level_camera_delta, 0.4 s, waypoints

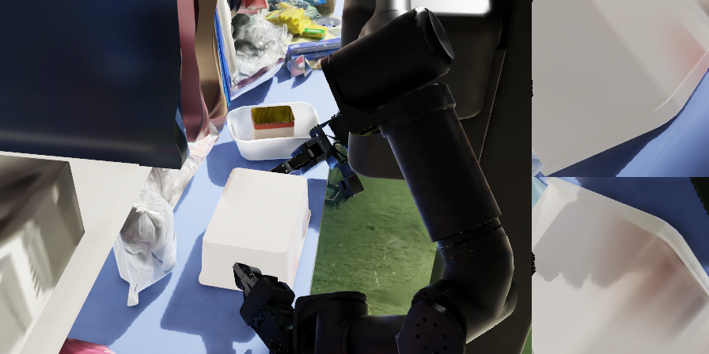R 19 879 1141, -79 7 -61, 33 -79 -52, 0. L -42 881 860, -45 8 89, -51 79 -33, 0. Camera 957, 0 61 79, 100 0 0

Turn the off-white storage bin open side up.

R497500491500500501500 L502499511500500500500
